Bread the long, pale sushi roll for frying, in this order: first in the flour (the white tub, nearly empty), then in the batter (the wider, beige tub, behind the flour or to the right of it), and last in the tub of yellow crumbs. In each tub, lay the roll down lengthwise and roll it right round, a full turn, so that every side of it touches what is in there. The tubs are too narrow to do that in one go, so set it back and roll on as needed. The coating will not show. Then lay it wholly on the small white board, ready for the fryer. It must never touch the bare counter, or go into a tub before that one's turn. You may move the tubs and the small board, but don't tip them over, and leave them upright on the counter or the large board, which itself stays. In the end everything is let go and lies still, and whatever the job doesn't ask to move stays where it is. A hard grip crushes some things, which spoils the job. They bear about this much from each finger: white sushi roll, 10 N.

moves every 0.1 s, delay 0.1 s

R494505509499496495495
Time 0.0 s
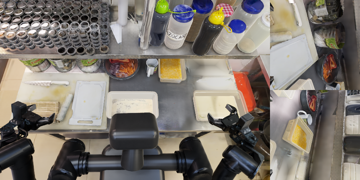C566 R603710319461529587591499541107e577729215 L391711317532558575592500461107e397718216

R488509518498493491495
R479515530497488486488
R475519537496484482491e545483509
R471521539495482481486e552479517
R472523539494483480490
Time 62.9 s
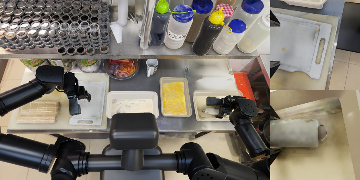C566 R633764326500600500519500598049e626689243 L428729333500600500402500482066e374646278

R500492503500498500494
R499487507500496500494
R500488528500490500494
R501493545500485500495
R504499537501488498500e507442556
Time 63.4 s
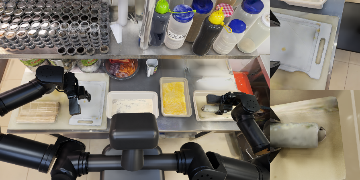C566 R632762333497600500508500600041e627684249 L428729333500600500402500482066e374646278

R508505520500494496500e500451543
R503515500497497497515
R504514491497499498515
R502510489498500500511
R501505490
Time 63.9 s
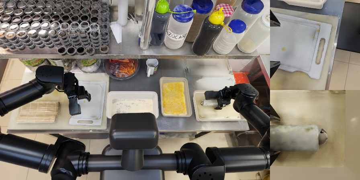C566 R633764340500600501499499600054e629669263 L428729333500600500402500482066e374646278

R500499489
R498493489
R498490491
R498489491e499515478
R498489490e499510480
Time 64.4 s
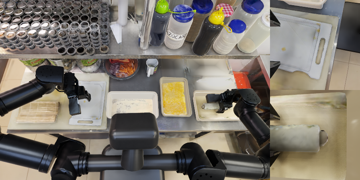C566 R634762334500600499499501600056e629677254 L428729333500600500402500482066e374646278

R499492486
R499496486
R499497487
R499497488
R499498490
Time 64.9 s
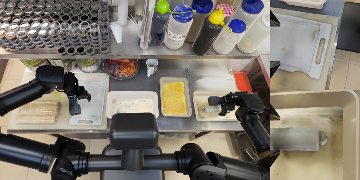C566 R634758329500600500499500600056e628682246 L428729333500600500402500482066e374646278

R499500494
R499501497
R499501498
R499501498
R500501498
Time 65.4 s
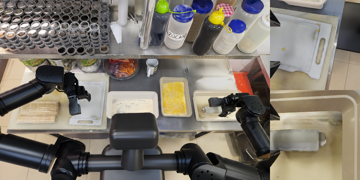C566 R633757327500600500500500600056e627684243 L428729333500600500402500482066e374646278

hold
hold
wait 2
R500501503
R500502506
R500508507
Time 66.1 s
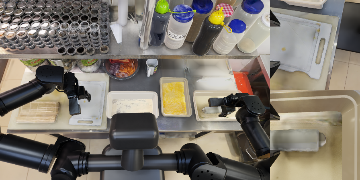C566 R633758327500600500499500600056e628683244 L428729333500600500402500482066e374646278

R500512505
R501513503500500499495
R501512505500500499495
R501507504500500500494
R502500503501500500494
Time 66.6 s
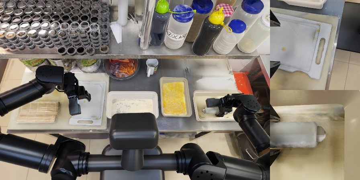C566 R633764329500600499499501600052e628681248 L428729333500600500402500482066e374646278

R502498503501500500494
R501498503501501499494e501496502
R501498503501501499494
R500498502500499500494
hold
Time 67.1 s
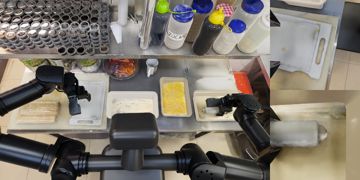C566 R633764329500600499499501600043e629680248 L428729333500600500402500482066e374646278

R501499502
hold
hold
hold
hold
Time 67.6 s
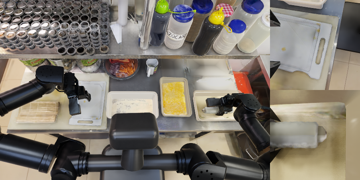C566 R633764329500600500499500600041e629680249 L428729333500600500402500482066e374646278

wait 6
R500499500
R500490500500501500495
R500481500500500500495
R499468501501500500495
R499458501501500500507
R499453503
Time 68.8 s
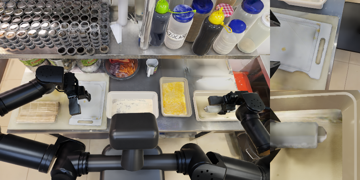C566 R633755329500600498500502600039e628681246 L428729333500600500402500482066e374646278

R499452504e501491495
R492461506502494500500e502487499
R485473505500489499500
R475486506500483500500
R469493509501479500500
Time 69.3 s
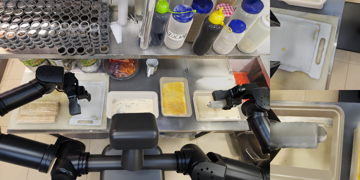C566 R629736330500600499489501599039e629678245 L428729333500600500402500482066e374646278

R465498509500477500500
R463499509500476500500e502483518
R464500509500476500500e502482520
R465502507499476499500
R464502507499477499500
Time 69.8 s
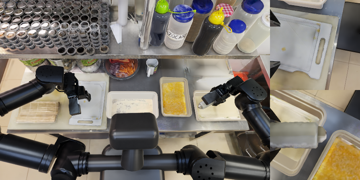C566 R611735336499600501450499586039e630672253 L428729333500600500402500482066e374646278

R463500509499476499500
R463500509499476500500
R465500509500476500500
R466501509500476499500
R465501509500477499500
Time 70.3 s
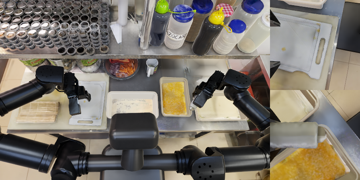C566 R593735341499600500418499557039e628665268 L428729333500600500402500482066e374646278

R465500509500477499500
R466500509500476499500
R465500510500476499500e485497535
R465500510500477499500e483500535
R472503506499482500500
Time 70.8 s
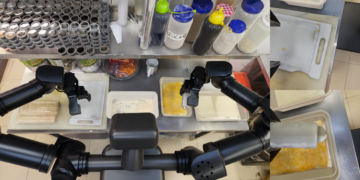C566 R575734346500600501402500518039e622660284 L428729333500600500402500482066e374646278

R481502505499487500500
R491500504500494500500
R497499502
hold
hold
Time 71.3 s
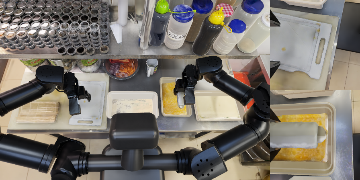C566 R568735348500600499400500503039e618660292 L428729333500600500402500482066e374646278

R505507504
R510514508
R509525506
R506532503
R502534499
R501533498
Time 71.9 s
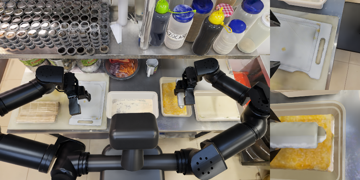C566 R571746351499600501400499502039e617663294 L428729333500600500402500482066e374646278

R500529498
R501524498e498514503
R501516498e499512501
R500511498
R500505499500500500517
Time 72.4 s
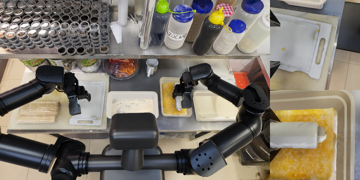C566 R571757350500600500400500502039e616668296 L428729333500600500402500482066e374646278

R500501500500499500517
R500500500500499500512
hold
hold
hold
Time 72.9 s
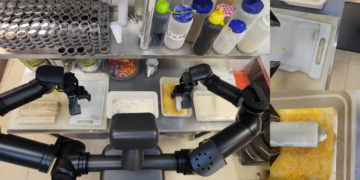C566 R571758350500600500400500502055e616669296 L428729333500600500402500482066e374646278

hold
R501504501
R501507503
R495505501
R489502499
R486497499
R487493498
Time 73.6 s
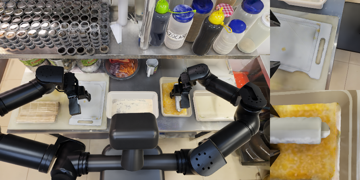C566 R569759351500600500400500502055e614669298 L428729333500600500402500482066e374646278

R487490499
R486488501
R485488501
R486489501
R487491501
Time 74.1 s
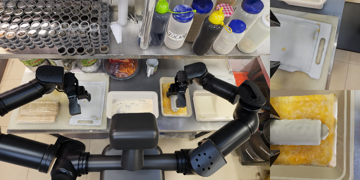C566 R562755351500600499400500502055e613668299 L428729333500600500402500482066e374646278

R487493501
R488494500
R490495500e498504502
R499504500e500508499
R506515498
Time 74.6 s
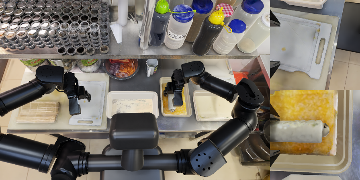C566 R558752352500600500400500501055e612668301 L428729333500600500402500482066e374646278

R509518498499501500495
R505516498499501500495
R502510498499500500494
R500506498500500500494
R500502499500500500494
